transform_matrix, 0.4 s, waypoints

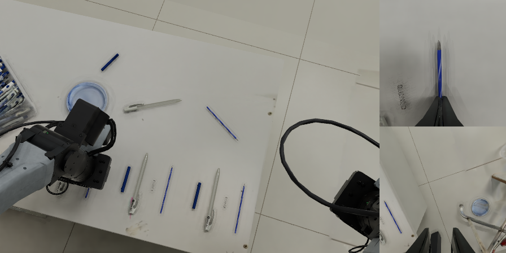R 260 -338 228, 25 -10 -96, -39 -92 0, 20. L 248 133 17, 7 0 -100, -2 -100 0, 2. Camera 134 -104 812, 31 7 -95, 22 -97 0
right matrix: 0.888 -0.388 0.248 0.260 -0.374 -0.922 -0.102 -0.338 0.268 -0.003 -0.963 0.228; gripper: 0.020
left matrix: 0.997 -0.019 0.070 0.248 -0.019 -1.000 -0.002 0.133 0.070 0.001 -0.998 0.017; gripper: 0.002

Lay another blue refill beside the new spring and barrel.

left matrix: 0.995 -0.010 0.097 0.254 -0.010 -1.000 0.001 0.134 0.097 -0.002 -0.995 0.026; gripper: 0.000
